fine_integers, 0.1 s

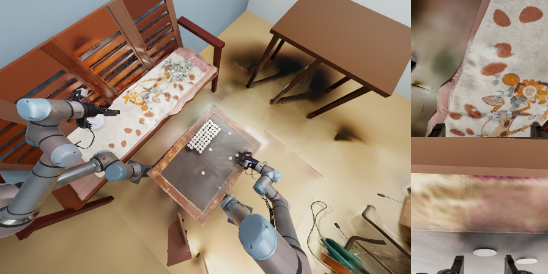R 428 -307 20, 26 77 -58, -95 32 0, 45. L 370 540 352, 48 1 -87, -1 100 1, 88. Camera 250 -94 989, 23 9 -97, 34 -94 0
42780,-30669,2040,-13241,18506,6827,4490,37025,53950,35175,-109,26361,123,8758

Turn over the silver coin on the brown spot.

42786,-30673,1642,-13195,18519,6914,4493,37026,53950,35179,-109,26360,122,8760
